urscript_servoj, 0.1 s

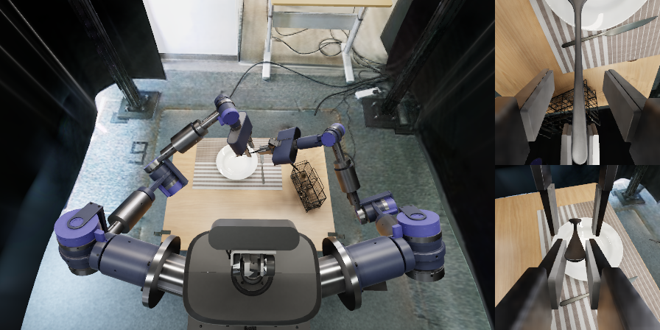R joints 129 -75 -100 -93 58 87 -35, 490 -50 248, 20 75 -63, 97 -25 0, 15. L joints 26 94 -48 -67 -55 101 -142, 501 0 227, -9 -33 -94, 96 -26 0, 40. Camera -130 15 1315, 46 0 -89, 1 -100 1
servoj([2.2441, -1.3164, -1.7387, -1.6158, 1.0193, 1.5132, -0.6111]) # right
rq_move(212) # right
servoj([0.4557, 1.6402, -0.8453, -1.1716, -0.9635, 1.7626, -2.4705]) # left
rq_move(142) # left

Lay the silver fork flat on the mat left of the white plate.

rq_move(224) # right
servoj([0.4566, 1.6427, -0.8400, -1.1660, -0.9600, 1.7588, -2.4677]) # left
rq_move(144) # left
